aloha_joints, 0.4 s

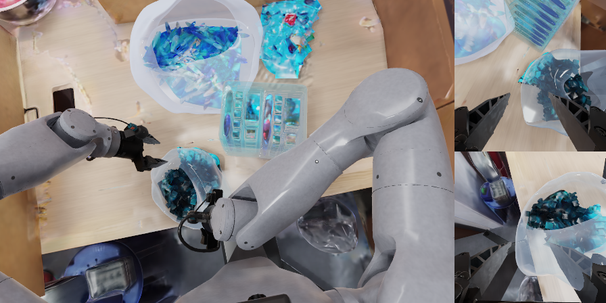R joints -12 -68 -31 -130 102 30 -47, 171 84 105, 12 41 -91, 96 -28 0, 68. L joints -19 -48 67 -90 -78 3 -38, 378 184 102, -5 -50 -87, -94 -26 20, 69. Camera 147 -37 856, 25 3 -97, -20 -98 -9
[-0.339, -0.833, 1.170, -1.563, -1.357, 0.056, -0.664, 0.83, -0.214, -1.188, -0.535, -2.262, 1.783, 0.529, -0.826, 0.82]

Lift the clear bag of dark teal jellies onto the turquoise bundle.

[-0.257, -0.867, 1.153, -1.517, -1.364, 0.023, -0.645, 0.36, -0.265, -1.233, -0.570, -2.192, 1.730, 0.509, -0.809, 0.37]
